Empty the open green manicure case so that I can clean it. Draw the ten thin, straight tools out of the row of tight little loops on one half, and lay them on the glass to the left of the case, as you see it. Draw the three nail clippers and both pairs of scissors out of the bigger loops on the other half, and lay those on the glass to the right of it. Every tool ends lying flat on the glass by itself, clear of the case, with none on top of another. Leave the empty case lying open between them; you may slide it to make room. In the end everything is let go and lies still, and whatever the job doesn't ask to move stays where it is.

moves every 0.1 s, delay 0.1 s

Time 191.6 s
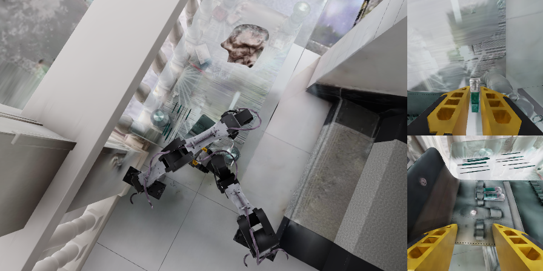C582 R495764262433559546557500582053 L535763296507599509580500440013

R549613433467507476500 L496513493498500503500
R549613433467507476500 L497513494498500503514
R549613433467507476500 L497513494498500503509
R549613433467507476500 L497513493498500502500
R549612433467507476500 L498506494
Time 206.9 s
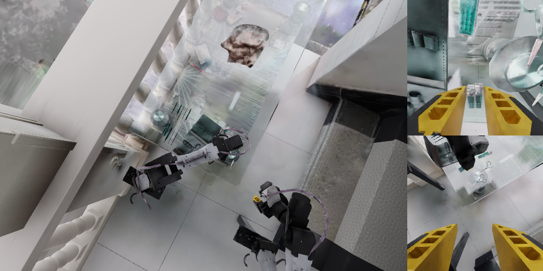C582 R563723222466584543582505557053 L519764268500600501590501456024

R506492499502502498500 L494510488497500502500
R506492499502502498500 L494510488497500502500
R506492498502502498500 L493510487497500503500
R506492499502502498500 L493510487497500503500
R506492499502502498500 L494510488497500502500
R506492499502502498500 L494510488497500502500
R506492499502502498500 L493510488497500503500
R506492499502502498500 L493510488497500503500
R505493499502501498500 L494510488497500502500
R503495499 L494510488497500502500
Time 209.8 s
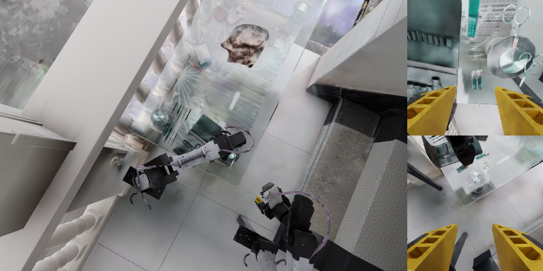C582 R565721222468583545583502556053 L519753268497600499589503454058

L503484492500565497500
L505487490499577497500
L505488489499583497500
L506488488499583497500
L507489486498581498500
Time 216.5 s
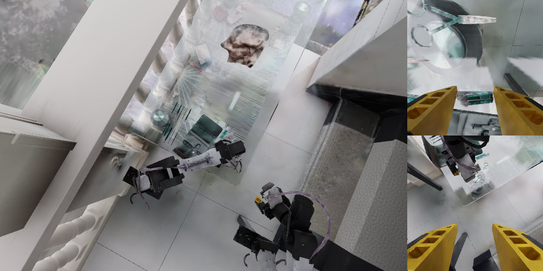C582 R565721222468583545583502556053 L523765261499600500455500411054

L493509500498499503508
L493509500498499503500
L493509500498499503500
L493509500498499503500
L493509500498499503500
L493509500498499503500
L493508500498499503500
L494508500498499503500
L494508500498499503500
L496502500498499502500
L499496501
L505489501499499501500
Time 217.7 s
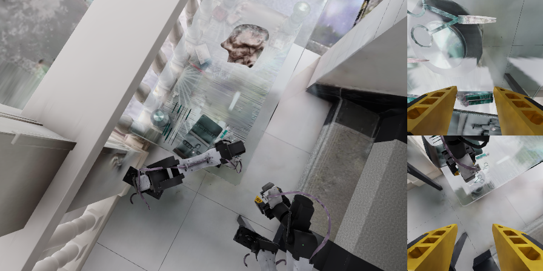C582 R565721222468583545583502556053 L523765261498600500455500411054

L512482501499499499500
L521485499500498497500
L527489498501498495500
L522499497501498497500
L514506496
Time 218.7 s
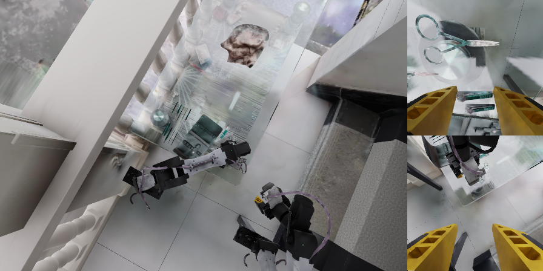C582 R565721222468583545583502556053 L528765260498600500455499410054

L501509498
L501509497
L501509497
L501509498
L501509498
L501509498499499501516
L501509498499499501516
L500509498499499502509
L499509499
L499509500
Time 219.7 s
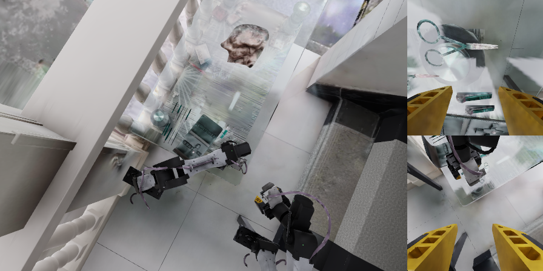C582 R565721222468583545583502556053 L529765260498600499455499411069

L499509500
L499501500
L499494501
L500473504500498500500
L500452506
L502436512502493494500
L501428517503488490500
L488427522504477487500
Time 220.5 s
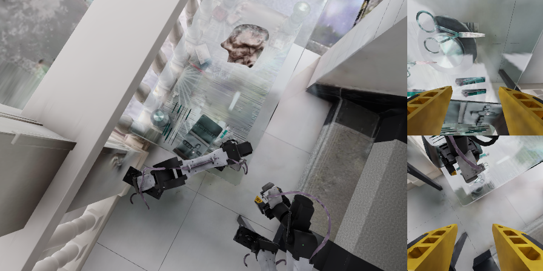C582 R565721222468583545583502556053 L525756259491600497457493410069

L478429527505467485500
L468433527505461486500
L458440523503457490500
L457446522502456491500
L456448522502455491500
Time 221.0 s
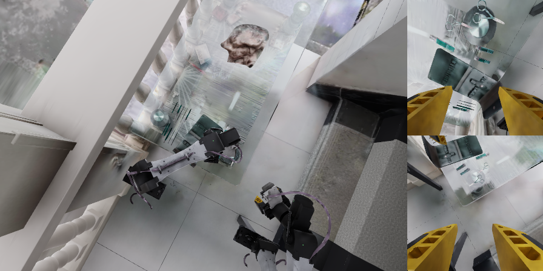C582 R565721222468583545583502556053 L514733269504600501495501400069

L456447522502455490500
L455447522503455490500
L458448521503457490500
L461448520504458490500
L472454517505467490500
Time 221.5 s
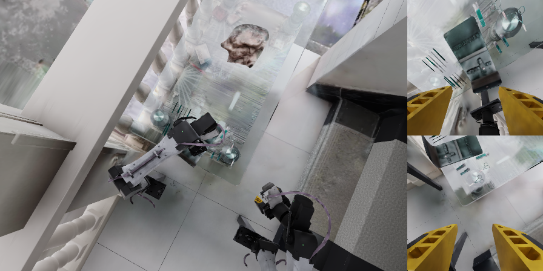C582 R565721222468583545583502556053 L495718278509599505547501412069

L480461514506475491500
L488471508505484493500
L492478505505490495500
L494480503505493496500
L495480503505495496500
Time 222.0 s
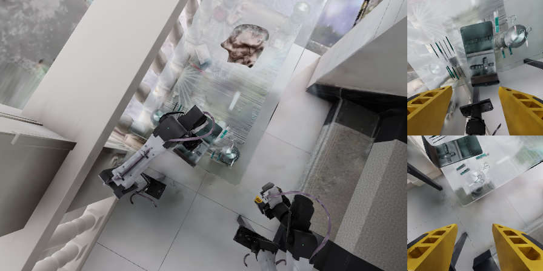C582 R565721222468583545583502556053 L490711282511599509566499425069

L495480503505496496500
L496481503505496495500
L495481502505497496500
L495481502504497496500
L495481502504497496500
L495481503505497496500
L495482503505497496500
L495482503505497496500
L495482503505497496500
L494482502505497496500
L494482502504497496500
L494482502504497496500
L494482502504497496500
L495482502505497496500
L495482502505497496500
L496484502504497497500
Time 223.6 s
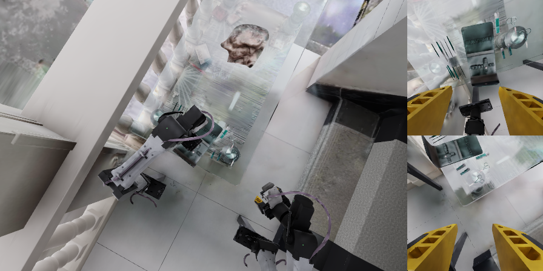C582 R565721222468583545583502556053 L489710282512599510567499426069

L496486502503497497500
L497487502503497497500
L497488502503497498500
L497488502503498498500
L497488502504498498500
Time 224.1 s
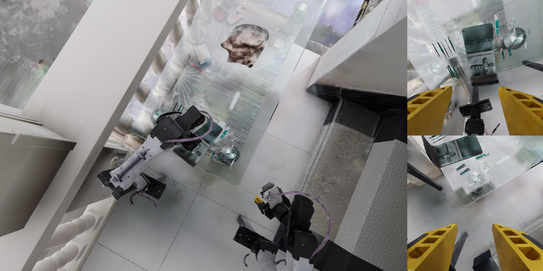C582 R565721222468583545583502556053 L489709282513599510568499426069

L498489502504498497500
L497489502503498498500
L497489501503498498500
L497489501503498498500
L497489501503498498500
L497489501503498498500
L497489501503498498500
L497489501503498498500
L497489501503498498500
L498489501503498497500
L498489502503498497500
L497490501503498498500
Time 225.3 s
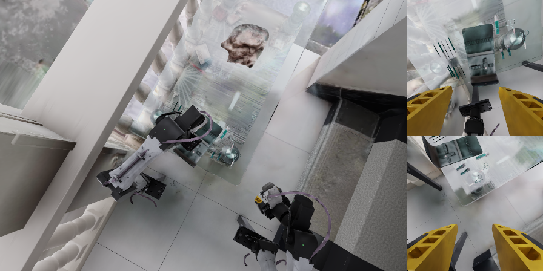C582 R565721222468583545583502556053 L489709282513599511568499427069

done
